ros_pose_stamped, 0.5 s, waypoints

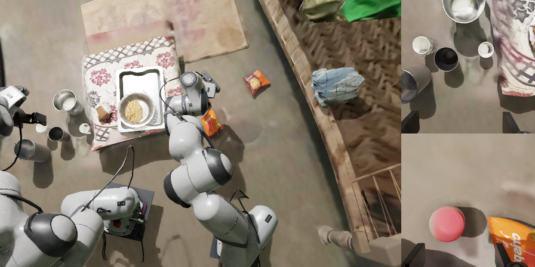R 580 12 117, 13 -15 -98, -65 -76 3, 74. L 239 623 411, 0 -1 -100, 31 -95 0, 88. Camera 126 -71 1461, 20 4 -98, 21 -98 0
right_pose: {position: {x: 0.5797, y: 0.0120, z: 0.1165}, orientation: {x: 0.935, y: -0.341, z: 0.087, w: 0.048}}
right_gripper: {position: 0.0735}
left_pose: {position: {x: 0.2393, y: 0.6232, z: 0.4105}, orientation: {x: 0.988, y: 0.155, z: -0.003, w: 0.003}}
left_gripper: {position: 0.0882}

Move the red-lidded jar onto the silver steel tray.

right_pose: {position: {x: 0.5988, y: 0.0257, z: 0.0907}, orientation: {x: 0.930, y: -0.352, z: 0.096, w: 0.040}}
right_gripper: {position: 0.0740}
left_pose: {position: {x: 0.2391, y: 0.6233, z: 0.4106}, orientation: {x: 0.988, y: 0.155, z: -0.003, w: 0.003}}
left_gripper: {position: 0.0884}
